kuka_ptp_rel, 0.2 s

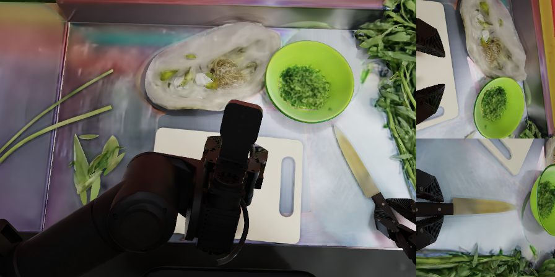R joints 41 -42 -1 -123 -27 31 6, 285 -274 18, 57 29 -77, 45 -89 0, 22. L joints -19 31 -48 -127 91 44 81, 369 24 146, 57 -14 -81, -22 -98 1, 42. Camera 172 71 890, 27 1 -96, 3 -100 0

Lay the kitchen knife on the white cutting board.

R: PTP_REL {A1 0.14, A2 0.06, A3 -0.03, A4 0.03, A5 0.21, A6 -0.53, A7 -0.04}
R: GRIP(0.0)
L: PTP_REL {A1 0.08, A2 -0.07, A3 -0.04, A4 0.06, A5 -0.11, A6 -0.01, A7 -0.01}
L: GRIP(43.4)
